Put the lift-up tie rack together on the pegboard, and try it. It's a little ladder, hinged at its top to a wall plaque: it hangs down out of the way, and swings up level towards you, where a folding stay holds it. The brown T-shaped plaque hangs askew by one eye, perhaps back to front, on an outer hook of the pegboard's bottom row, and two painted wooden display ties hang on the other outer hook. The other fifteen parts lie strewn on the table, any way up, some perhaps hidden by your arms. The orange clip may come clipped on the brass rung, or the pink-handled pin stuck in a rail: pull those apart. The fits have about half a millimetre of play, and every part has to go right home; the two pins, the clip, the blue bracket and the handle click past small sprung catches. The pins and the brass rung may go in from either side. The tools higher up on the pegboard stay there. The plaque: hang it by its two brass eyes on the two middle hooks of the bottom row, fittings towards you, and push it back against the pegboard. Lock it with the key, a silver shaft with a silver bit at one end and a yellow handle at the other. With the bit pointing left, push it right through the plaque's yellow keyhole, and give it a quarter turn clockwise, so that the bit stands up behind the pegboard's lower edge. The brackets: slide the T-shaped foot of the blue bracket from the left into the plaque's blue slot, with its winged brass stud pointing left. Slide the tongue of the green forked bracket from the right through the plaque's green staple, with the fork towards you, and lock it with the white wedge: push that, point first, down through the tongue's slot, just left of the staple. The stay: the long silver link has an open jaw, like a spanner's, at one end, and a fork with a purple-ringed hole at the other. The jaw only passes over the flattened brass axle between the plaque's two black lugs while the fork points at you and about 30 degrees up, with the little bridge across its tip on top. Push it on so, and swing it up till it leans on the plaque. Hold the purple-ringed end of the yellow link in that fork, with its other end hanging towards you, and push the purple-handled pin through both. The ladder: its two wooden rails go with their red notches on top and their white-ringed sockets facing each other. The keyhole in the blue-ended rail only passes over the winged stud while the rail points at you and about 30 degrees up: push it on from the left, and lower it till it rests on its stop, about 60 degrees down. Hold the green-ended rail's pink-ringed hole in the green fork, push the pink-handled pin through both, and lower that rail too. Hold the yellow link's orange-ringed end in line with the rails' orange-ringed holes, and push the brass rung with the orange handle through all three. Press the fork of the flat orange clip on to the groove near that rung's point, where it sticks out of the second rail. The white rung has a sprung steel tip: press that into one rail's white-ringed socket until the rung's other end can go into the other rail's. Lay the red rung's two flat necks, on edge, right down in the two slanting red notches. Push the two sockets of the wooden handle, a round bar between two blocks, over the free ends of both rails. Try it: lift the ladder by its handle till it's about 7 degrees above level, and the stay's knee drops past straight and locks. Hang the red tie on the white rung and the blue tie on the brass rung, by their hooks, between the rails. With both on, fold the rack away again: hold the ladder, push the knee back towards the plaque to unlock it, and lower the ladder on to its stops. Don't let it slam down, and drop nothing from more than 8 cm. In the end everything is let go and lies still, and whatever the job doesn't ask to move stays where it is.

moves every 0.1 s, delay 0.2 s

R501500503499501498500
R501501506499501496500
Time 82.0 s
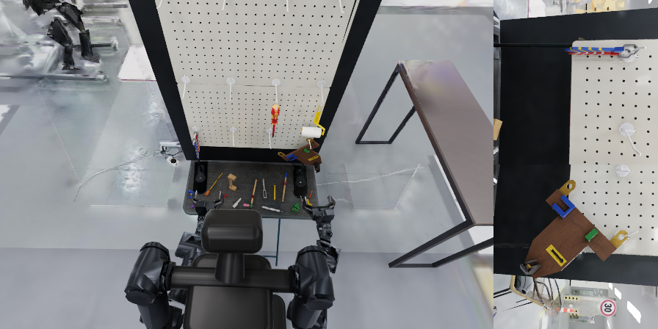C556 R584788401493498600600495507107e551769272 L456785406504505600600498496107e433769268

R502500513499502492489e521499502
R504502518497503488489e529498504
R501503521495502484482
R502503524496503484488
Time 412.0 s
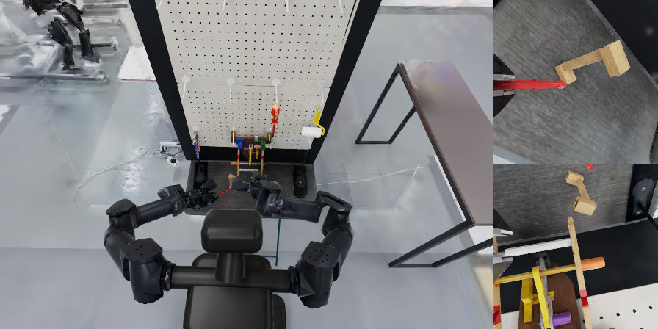C556 R511779420488565575523429566021e580734341 L462824414550573547554516417009e389735334

R498486500487508508500 L512473503516507504491
R499486500487509507500 L512474502516507504491
R499487501488508507500 L512474502517507504491
R501482506491508506500 L512474502516507504491e495499496
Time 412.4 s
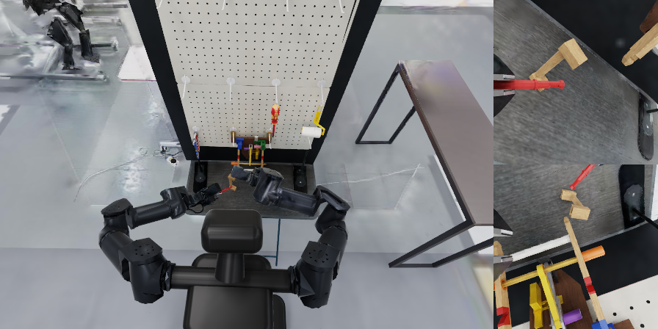C556 R510777417488579560538448576021e576731345 L467813415551564558544539419010e386733333

R502487505494506504500 L511474502516506505491
R502490506497504502500 L511474502516506504491
R500496502 L513475501516507504491
R500497502 L513473504516506505491
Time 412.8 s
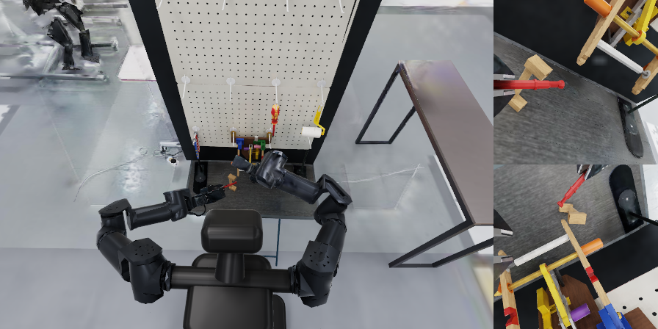C556 R510773418487584552547459578021e575724349 L472802416553552568533561428010e384732333

R500498501e504489503 L517472507515506505491
Re505487504 L520471510514506505491
R504498504 L516480508510505503491
R502499502 L516480509509504503491
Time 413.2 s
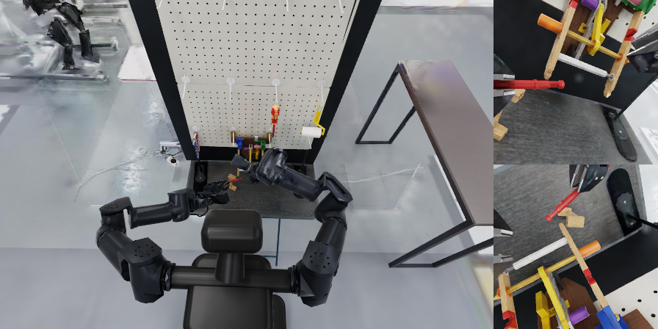C556 R509772418487584552548459578021e575722350 L478791419555540573522578441010e385730335

R501499501 L518477512511504504491
Re505486503 L521475513511505503491
Re505483504 L520477512510505504491
R505498505 L520476514511504505491e511500510
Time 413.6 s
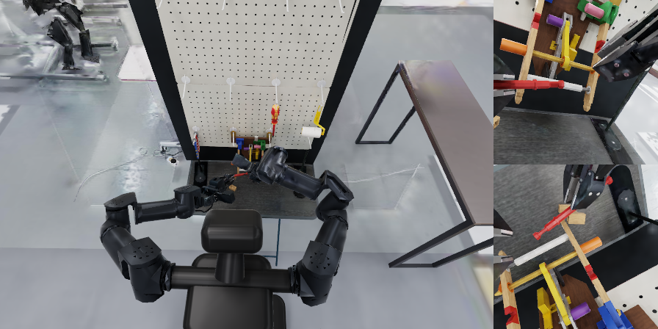C556 R509772417486585551548460578021e576719351 L486782423559531575515586452010e389729339

R502499503 L519476513511504504491e511501509
L519477513510504503491
Re504485503 L518478514510504504491
Re505481503 L518477512510504504491
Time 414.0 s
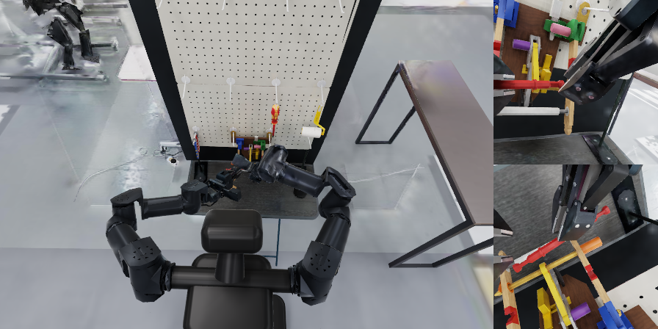C556 R510772418487584552548459578021e577715352 L494773428561524575507594465010e393729343

R506497504 L510487508506502503491
R503498502 L508491508505502502491
L508492509505502502491
Re502488502 L509491508505502502491
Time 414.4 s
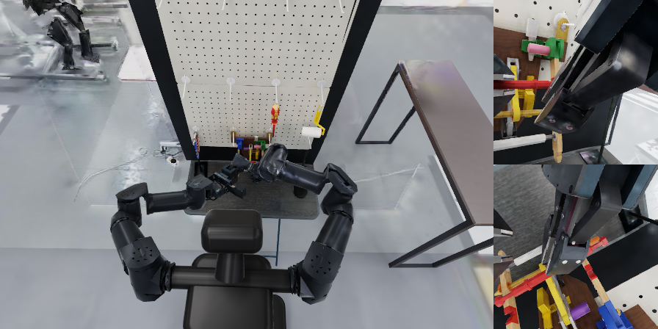C556 R510772418487584552548459578021e578711353 L500767431564518575502597475010e397727346

Re503486502 L508492507505502502491
R504498503 L505495505503502501491
R502498502 L503498505502501501491
L502501506
